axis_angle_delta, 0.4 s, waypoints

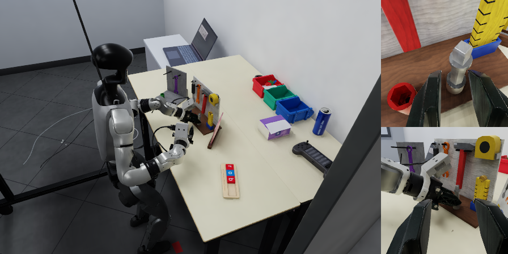R 269 -87 130, 57 82 5, 82 -57 0, 40. L 385 47 35, 84 -21 -50, -24 -97 0, 26. Camera -80 -961 913, 30 71 -64, 92 -39 0

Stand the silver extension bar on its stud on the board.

right position: 0.0 0.0 0.0; rotation: 0.36 -0.47 -0.80 0.1; gripper: 4.0
left position: -2.4 0.7 2.8; rotation: -0.43 -0.90 -0.07 1.5; gripper: 2.7
